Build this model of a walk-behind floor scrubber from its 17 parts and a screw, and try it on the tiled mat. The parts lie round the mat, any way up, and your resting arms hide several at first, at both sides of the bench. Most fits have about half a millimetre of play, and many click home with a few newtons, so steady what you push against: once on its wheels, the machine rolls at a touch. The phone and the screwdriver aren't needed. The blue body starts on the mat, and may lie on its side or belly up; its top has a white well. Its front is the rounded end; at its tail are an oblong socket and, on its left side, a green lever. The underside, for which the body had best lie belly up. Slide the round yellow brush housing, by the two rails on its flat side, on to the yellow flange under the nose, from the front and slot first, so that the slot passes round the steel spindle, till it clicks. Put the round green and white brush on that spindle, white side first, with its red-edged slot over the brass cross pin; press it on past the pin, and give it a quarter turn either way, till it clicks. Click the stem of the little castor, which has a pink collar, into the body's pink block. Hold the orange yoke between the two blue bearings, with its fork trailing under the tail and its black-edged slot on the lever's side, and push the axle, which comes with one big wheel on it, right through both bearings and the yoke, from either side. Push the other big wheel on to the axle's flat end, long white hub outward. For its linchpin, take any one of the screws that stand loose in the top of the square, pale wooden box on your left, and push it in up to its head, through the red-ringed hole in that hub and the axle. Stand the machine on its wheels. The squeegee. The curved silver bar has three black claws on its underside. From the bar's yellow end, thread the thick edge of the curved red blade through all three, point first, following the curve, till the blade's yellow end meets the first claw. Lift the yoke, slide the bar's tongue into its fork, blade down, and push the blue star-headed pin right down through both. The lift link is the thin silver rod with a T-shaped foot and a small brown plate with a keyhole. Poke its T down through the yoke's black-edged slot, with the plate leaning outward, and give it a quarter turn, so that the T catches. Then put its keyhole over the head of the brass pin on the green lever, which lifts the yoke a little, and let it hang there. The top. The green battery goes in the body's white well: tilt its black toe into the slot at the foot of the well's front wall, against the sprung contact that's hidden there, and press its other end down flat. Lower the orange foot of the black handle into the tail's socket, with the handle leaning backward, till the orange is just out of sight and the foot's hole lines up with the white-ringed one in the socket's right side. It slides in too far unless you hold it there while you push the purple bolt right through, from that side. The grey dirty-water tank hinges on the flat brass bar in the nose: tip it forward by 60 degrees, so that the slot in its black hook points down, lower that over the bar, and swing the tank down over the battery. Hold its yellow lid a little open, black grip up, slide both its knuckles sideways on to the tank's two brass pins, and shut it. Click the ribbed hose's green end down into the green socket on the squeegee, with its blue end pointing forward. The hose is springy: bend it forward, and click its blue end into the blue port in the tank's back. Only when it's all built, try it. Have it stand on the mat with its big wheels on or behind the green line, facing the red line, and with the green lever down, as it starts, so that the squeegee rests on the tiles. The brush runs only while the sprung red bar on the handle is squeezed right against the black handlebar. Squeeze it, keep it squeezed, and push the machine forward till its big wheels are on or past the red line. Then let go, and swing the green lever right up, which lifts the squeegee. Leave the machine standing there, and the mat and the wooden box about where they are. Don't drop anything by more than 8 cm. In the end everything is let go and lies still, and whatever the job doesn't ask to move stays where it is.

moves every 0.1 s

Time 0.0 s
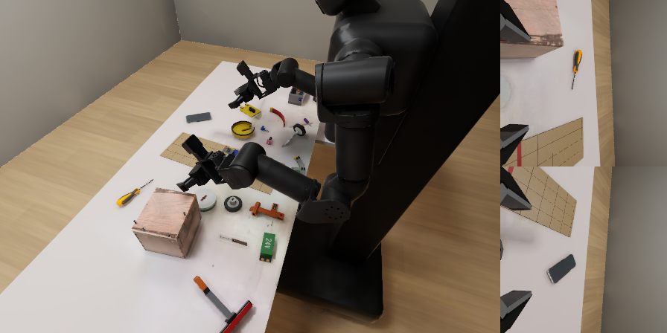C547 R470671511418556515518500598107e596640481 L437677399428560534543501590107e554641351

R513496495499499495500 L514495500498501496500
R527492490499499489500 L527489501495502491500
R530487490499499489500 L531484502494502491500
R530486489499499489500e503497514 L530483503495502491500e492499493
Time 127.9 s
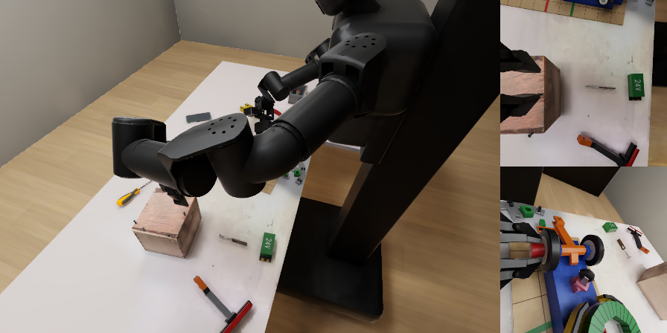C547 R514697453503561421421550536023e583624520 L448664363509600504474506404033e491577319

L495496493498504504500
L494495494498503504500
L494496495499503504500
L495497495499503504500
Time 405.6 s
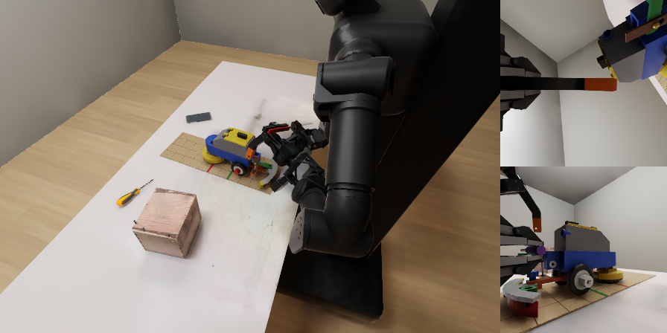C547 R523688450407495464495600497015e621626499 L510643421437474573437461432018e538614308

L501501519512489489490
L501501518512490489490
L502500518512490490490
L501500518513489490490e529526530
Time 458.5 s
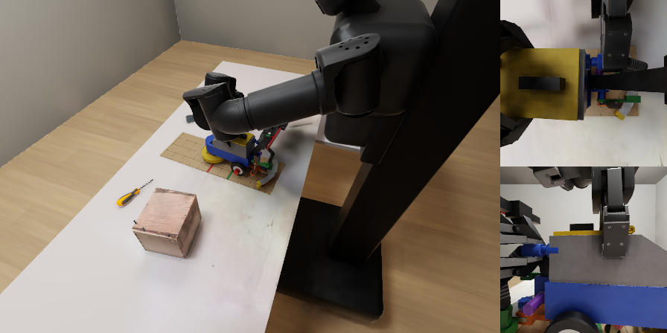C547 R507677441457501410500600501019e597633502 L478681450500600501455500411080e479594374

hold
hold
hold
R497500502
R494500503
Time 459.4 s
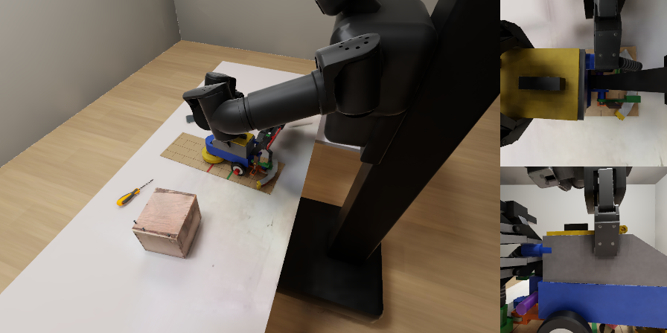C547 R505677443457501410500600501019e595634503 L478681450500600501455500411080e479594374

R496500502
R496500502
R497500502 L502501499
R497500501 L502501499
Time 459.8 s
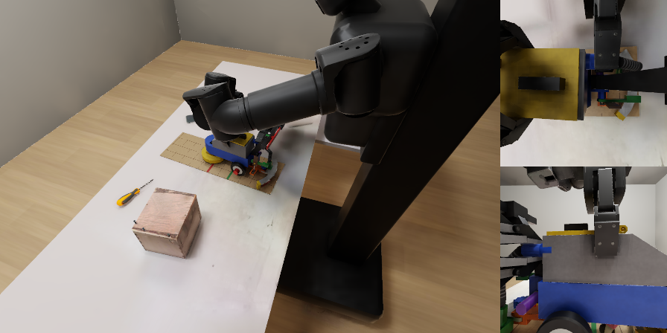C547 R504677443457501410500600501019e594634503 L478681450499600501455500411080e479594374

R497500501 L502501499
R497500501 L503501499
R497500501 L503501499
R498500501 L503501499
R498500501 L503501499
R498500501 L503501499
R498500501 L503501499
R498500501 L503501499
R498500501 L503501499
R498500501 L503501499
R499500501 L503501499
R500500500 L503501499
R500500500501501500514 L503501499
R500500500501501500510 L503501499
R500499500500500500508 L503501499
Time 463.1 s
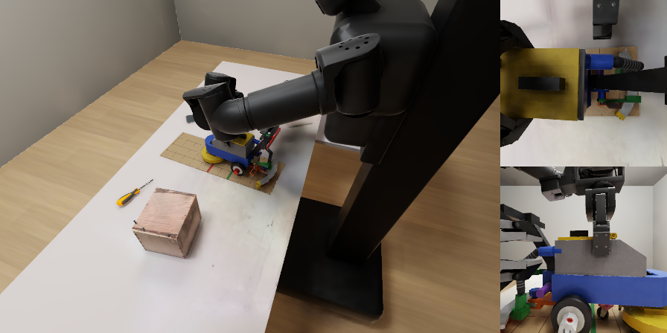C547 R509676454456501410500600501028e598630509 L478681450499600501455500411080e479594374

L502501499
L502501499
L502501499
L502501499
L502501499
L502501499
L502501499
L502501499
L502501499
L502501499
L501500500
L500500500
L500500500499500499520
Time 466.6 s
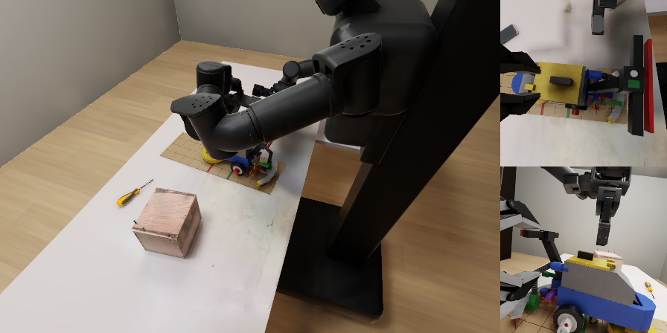C547 R515663464465514407486597519065e604620521 L479660445504597522465522409022e479589352

R511475518511493507500 L502507488513494496471
R511474518513492509500 L502508486516493495487
R507484511508495506500 L501505489509495497500
R504491502509495506500 L502505490509495497500
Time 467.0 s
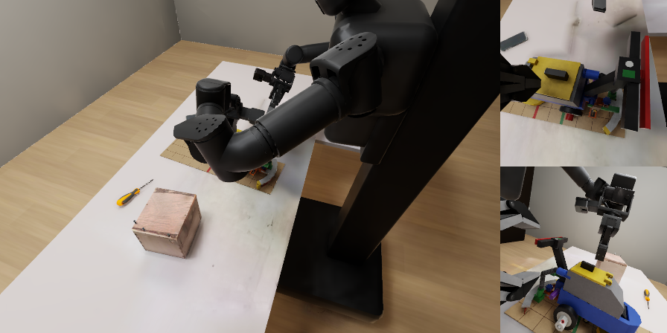C547 R519655470472525407474591532066e607611528 L480662441507592540474540412000e484592338

R505492498513493508500 L502505490515493496500
R503490497514491510500 L501510482515491495500
R503493494514491510500 L503510484516491495500
R502494493514491510500 L503510484516491496500
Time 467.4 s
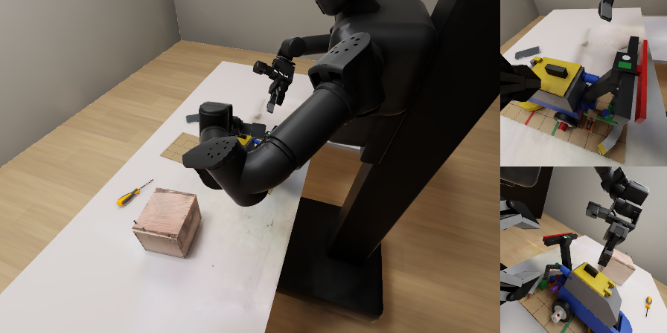C547 R521653468479540411458579546066e606606532 L480665436506579562487562422000e492594325

R502494493514491510500 L503510483515492495500
R501493493514491510500 L503510483515492495500
R502493492514491510500 L501511482515491495500
R502494493514491510500e495495504 L502512482515491495500
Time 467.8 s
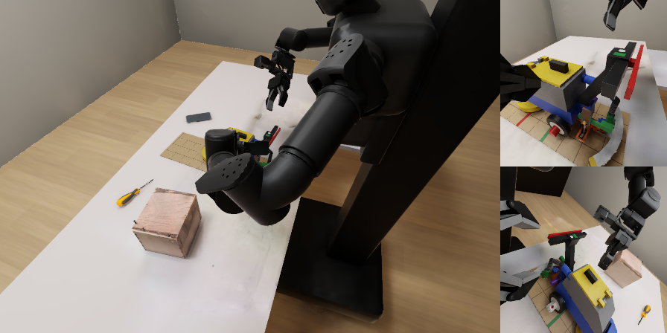C547 R521651466483556419442560554066e604602535 L481668430503560580501580440000e500594315

R503494492514491510500e494496504 L502512482515491495500
R502493492514491510500 L503512482515492495500
R502494492514490510500 L502513482515492495500
R499495486514491510500 L502516482515491495500
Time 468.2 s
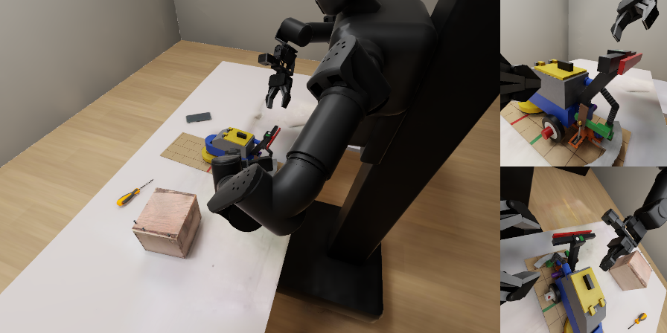C547 R522649463484571431427539557066e600602537 L482671424495539592513592462000e506597312

R498496480514491510500 L503518482515491495500
R494496471512491510500 L503527487510495496500
R490497465511491510500 L502535492505497498500
R490497464509491509500 L501533497e504524514
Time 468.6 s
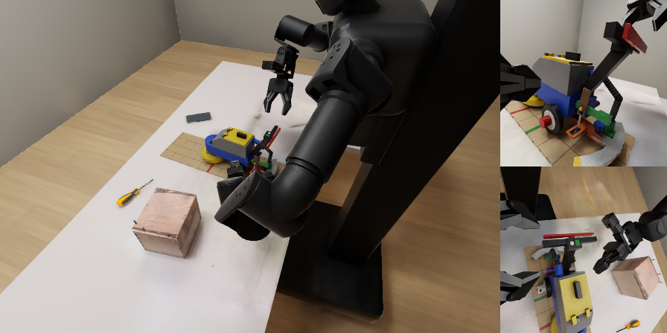C547 R520650453482581444417518553066e586611532 L483682419490526596519595476000e507603315

R492497469508493507500e454521481 L502530499e504520512
R493498475506495506500e457504492 L499521500
R494498487503497503500 L499511500
R496499491503497502500 L500504500
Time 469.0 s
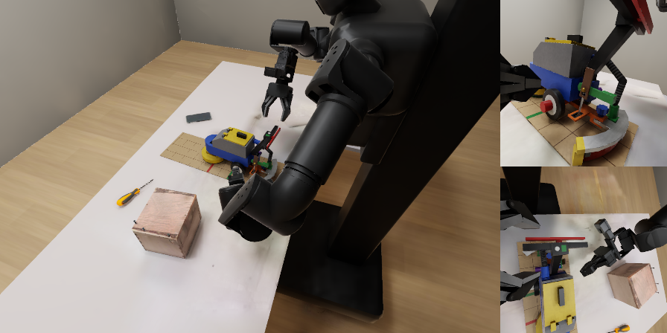C547 R518649445479584449413508549066e572615528 L482690419489526596519595476000e508609318

R496500489504497503500e476494499
R496500488503497502500
R496500491502498502500
R497500491502498502500
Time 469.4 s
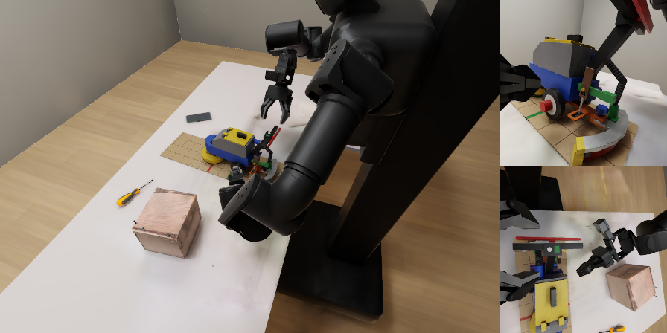C547 R517649441478585453412503547066e564614527 L483690419490526596519595476000e508609318

R498500492502498501500e482493499
R498500492502498501500e482492499
R497500493503499502500
R498500494
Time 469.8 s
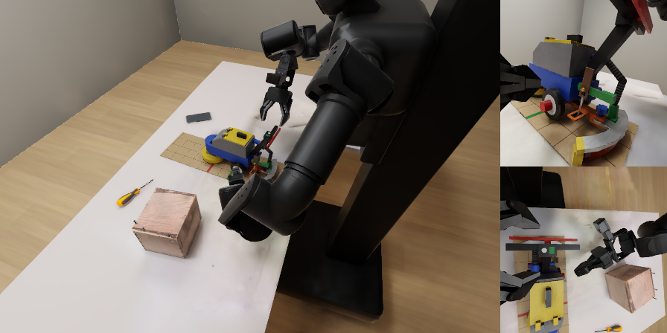C547 R516649438477586455411499545066e559612526 L483690419490526596519595476000e508609318

R499500497e494491505
Re496490507
hold
hold
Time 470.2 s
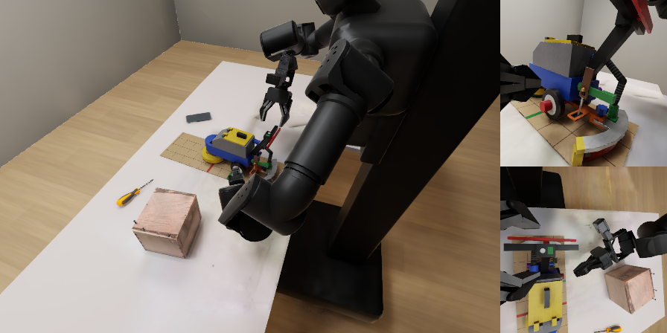C547 R516649438477586455411499545066e557610527 L483690419490526596519595476000e508609318

hold
R498508495
R496516492
R499518489e497497501
R500515491e495492504
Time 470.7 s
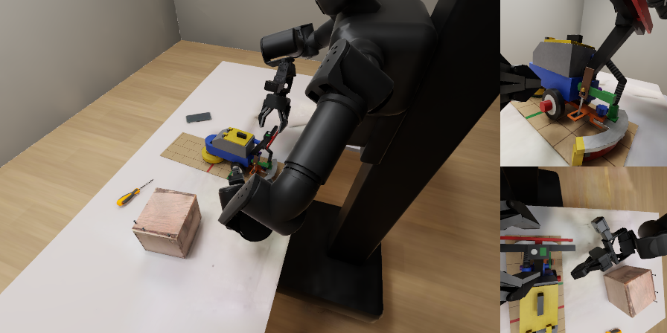C547 R515655435476586455411499545066e557611526 L483690419490526596519595476000e508609318

R498513497
R499508498
R499506497e495491505
R498506496e493489505
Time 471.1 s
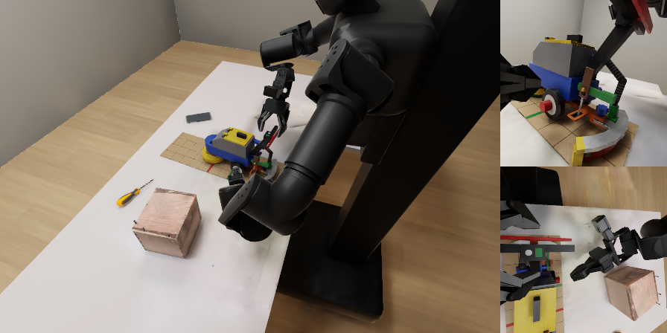C547 R514658433477586455411499545066e555609527 L483690419490526596519595476000e508609318

R498508500
R498507498
R498507497
R499506495e496495502
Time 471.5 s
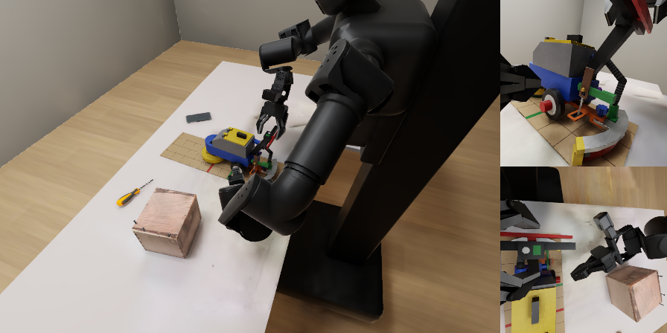C547 R513661432476586455411499545066e554608527 L483690419490526596519595476000e508609318

R500504497e496494503
hold
R499500501500500500460
R499500500499500500460
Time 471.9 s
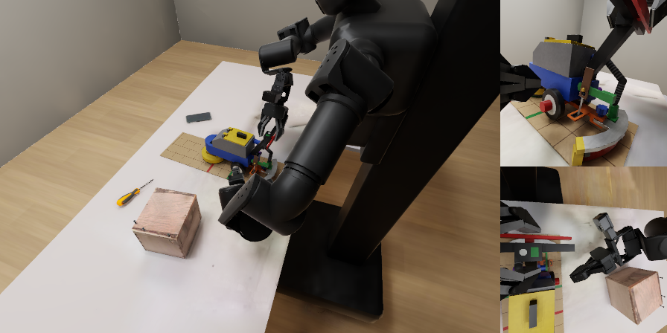C547 R513661432477586455411500545045e553606528 L483690419490526596519595476000e508609318

R499500501500500500460
R501501501500500500464
R502501500500500500467
R501501500500500500467
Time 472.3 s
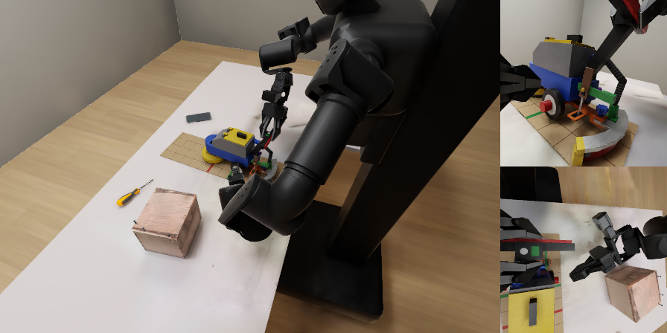C547 R513661432476586454411499545033e553606528 L483690419490526596519595476000e508609318

R501501500500500500467
hold
hold
hold
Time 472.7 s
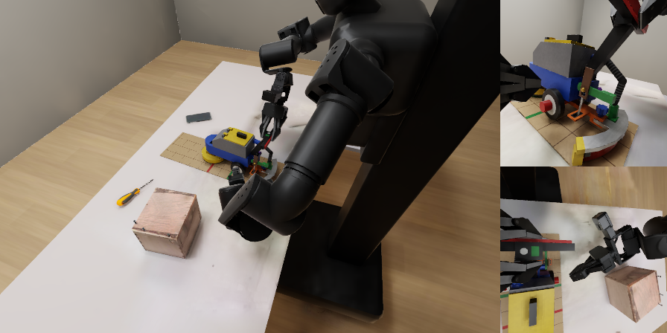C547 R513661432476586454411499545033e553606528 L483690419490526596519595476000e508609318

hold
hold
R498501501
R495500503
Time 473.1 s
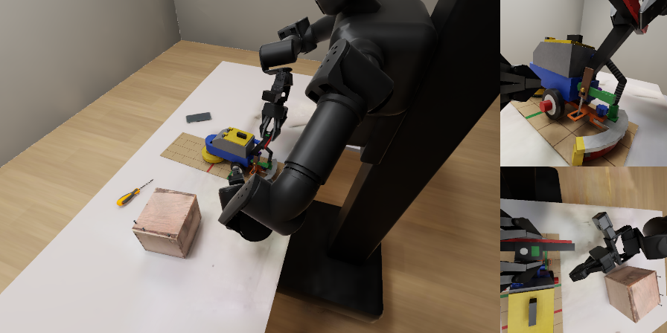C547 R513661432476586454410499545033e553606528 L483690419490526596519595476000e508609318

R491500506
R487501508
R483501509501500500490e493488504
R481500510e493487504
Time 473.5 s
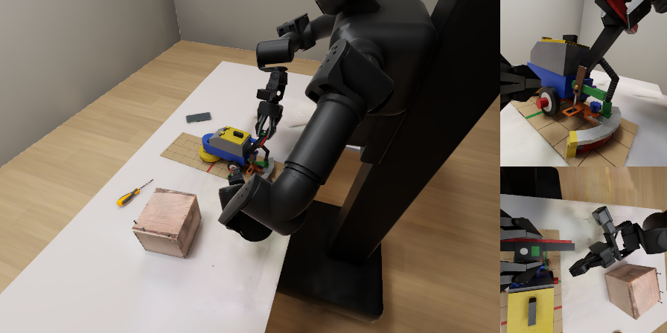C547 R508661435477586454410500544033e552603530 L483690419490526596519595476000e508609318

R481500511
R482500510
R482500510500499500490
R482500510
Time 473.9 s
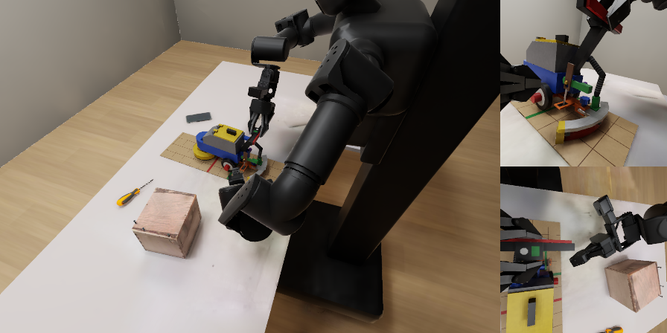C547 R501661438478586454410500543033e550599531 L483690419490526596519595476000e508609318

R483501509
R484501509
R484500509
R483500509
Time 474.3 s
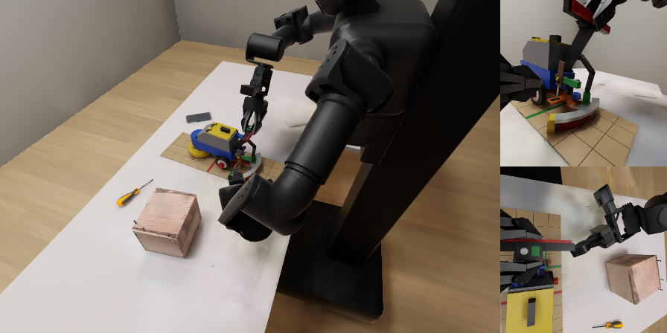C547 R495661442478586454410500543033e549597532 L483690419490526596519595476000e508609318

R483500509501500500490
R483501509
R483500508500499500490
R483500508
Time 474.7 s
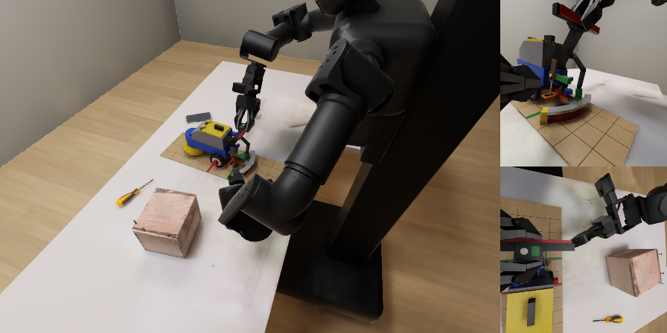C547 R488661445478586454409500542033e548594532 L483690419490526596519595476000e508609318

R483500507
R484500506
R490500504
R492500503
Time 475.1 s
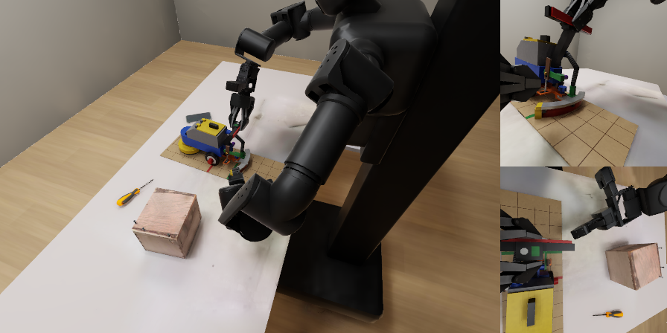C547 R483661448478586454409500542033e546593532 L483690419490526596519595476000e508609318

R492500503500499500490
R491501503
R493500502
R496500501
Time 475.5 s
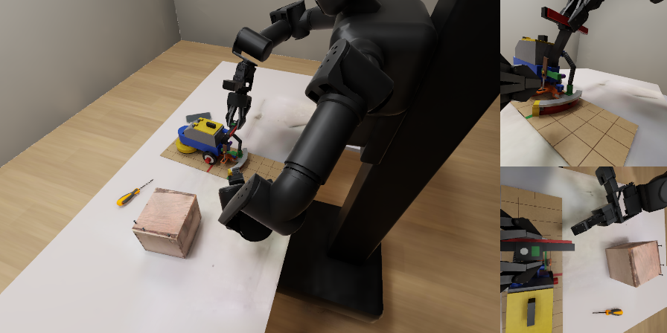C547 R480661449478586453409500541033e545592532 L483690419490526596519595476000e508609318

R498500500
hold
hold
hold
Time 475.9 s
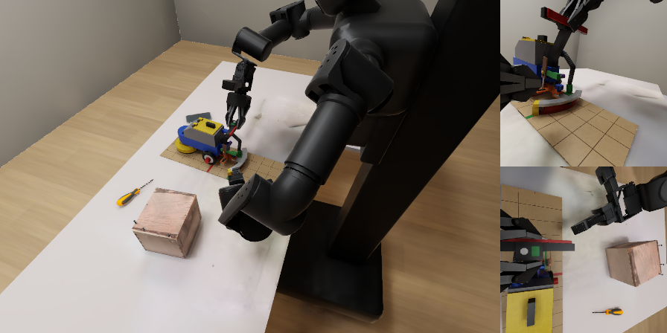C547 R480661449479586454409500541033e545592531 L483690419490526596519595476000e508609318

R500500499500500500517
R500500499500500500517
R500500499500500500515
R499500500500500501505
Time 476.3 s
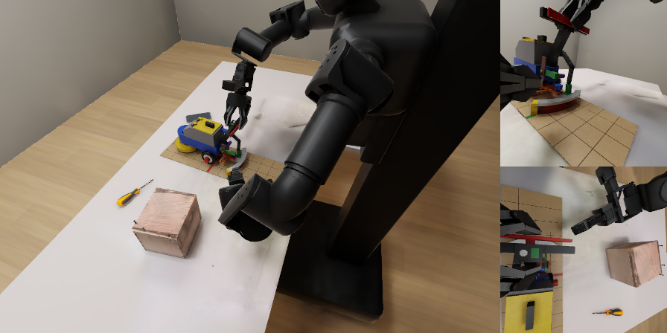C547 R480661449479586454409500541049e545592531 L483690419490526596519595476000e508609318

hold
hold
hold
hold
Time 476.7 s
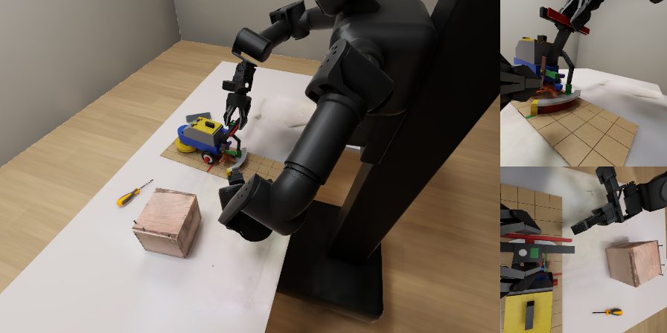C547 R480662449478586454409499541050e545592531 L483690419490526596519595476000e508609318

R502499499
R504499499
R505499498
R505500498
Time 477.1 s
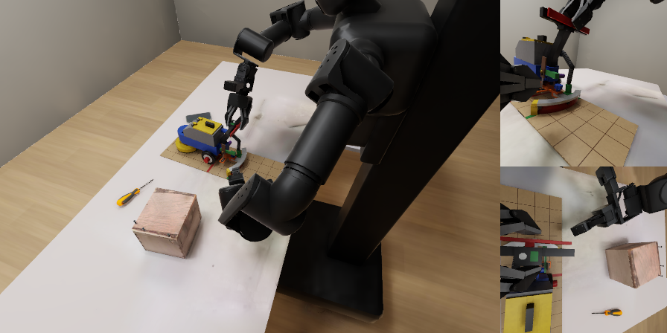C547 R481661448478586454409499541050e546592532 L483690419490526596519595476000e508609319

R503500499
hold
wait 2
L498505513500501500500
L496509527500502500500
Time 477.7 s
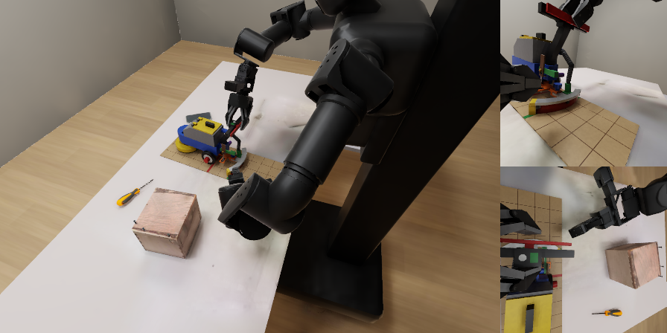C547 R481661448478586454409499541050e546592532 L482691422491526596519595476000e507611321

L494509534
L492510533500502500500
L493510532
L493509531
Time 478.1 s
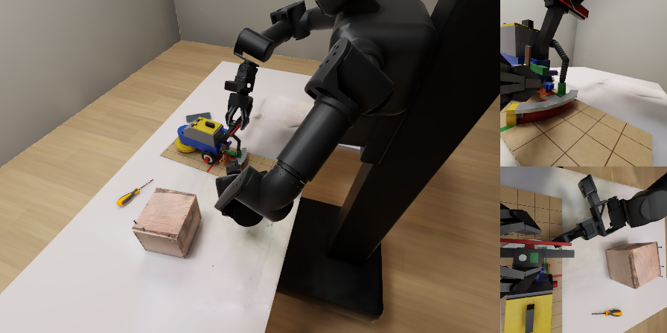C547 R482661448478586454409499541050e546592532 L480695436493526596519595476000e504617332

L496508527
L496506524
L498498512
L499490502
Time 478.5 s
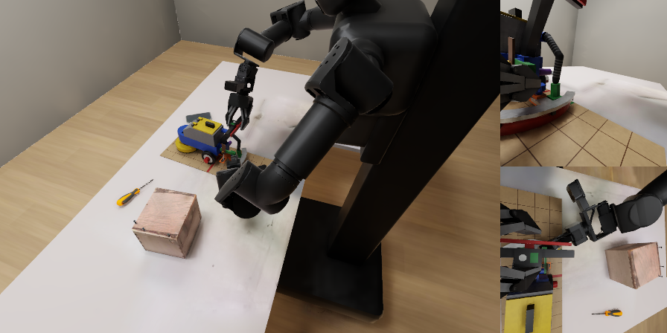C547 R482661448478586454409499541050e546592532 L480696444493526596519595476000e504620338

L499487498
L499486499
L499486500
L497485501
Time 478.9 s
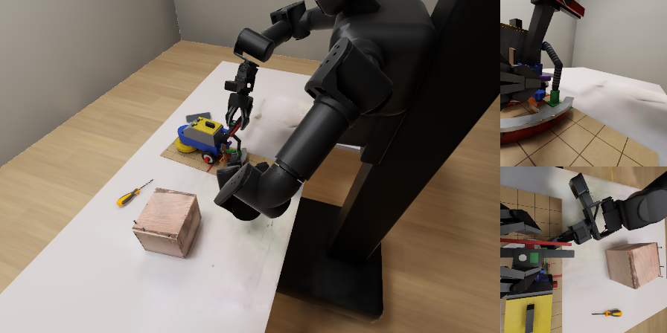C547 R482661448478586454409499541050e546592532 L481692443493526596519595475000e503617334

L496484502
L496484502
L495484502
L495484502
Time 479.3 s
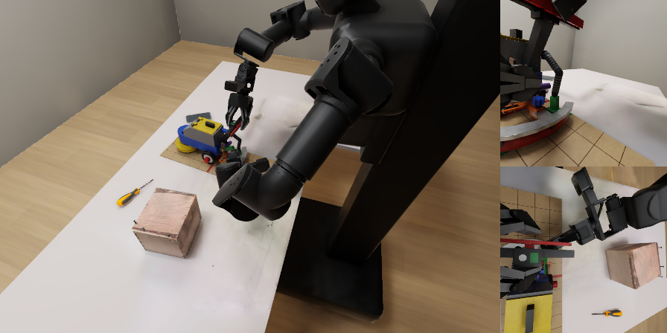C547 R482661448478586454409499541050e546592532 L480686443494527596519595475000e503615331

L493484503
L491485504
L490485504
L491486504
